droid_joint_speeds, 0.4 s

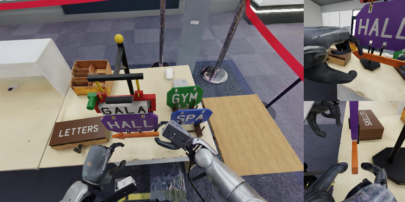R joints -28 -5 37 -50 9 2 -23, 431 -43 118, -1 90 -44, 100 0 -2, 26, tips 72 103 125, 59 136 128, 38 110 68, 21 117 74, -1 120 70. L joints -1 6 -33 -86 -66 20 1, 363 84 126, 51 -52 -69, -82 -4 -58, 49, tips 55 -86 138, 44 -153 138, 17 -115 74, -1 -124 83, -22 -128 77. Camera 227 -36 638, 58 0 -82, -4 -100 -3

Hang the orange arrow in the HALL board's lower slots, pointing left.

[0.01, -0.04, -0.01, -0.07, -0.02, 0.03, 0.02, 0.62, 0.001, -0.017, 0.008, 0.002, 0.010, 0.003, 0.000, 0.000, 0.000, 0.000, 0.000, 0.000, 0.000, 0.000, 0.000, 0.00, 0.00, 0.00, 0.00, 0.00, 0.00, 0.00, 0.50, 0.000, 0.000, 0.000, 0.000, 0.000, 0.000, 0.000, 0.000, 0.000, 0.000, 0.000, 0.000, 0.000, 0.000, 0.000]
